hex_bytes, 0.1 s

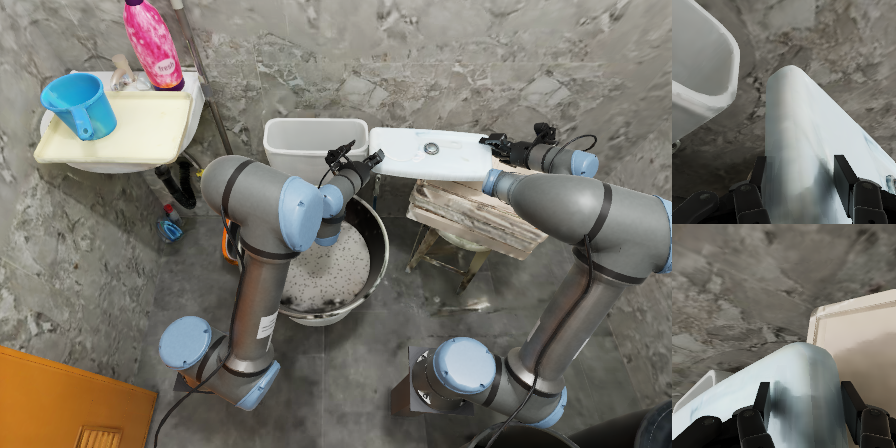R 485 886 823, -49 51 71, 63 76 -11, 50. L 130 888 778, 48 34 81, 64 -77 -6, 48. Camera 1666, 1 86 51, 100 -1 0

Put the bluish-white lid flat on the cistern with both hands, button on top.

7EE7CA83E800800800DDD83B7D27F8800800800E5A
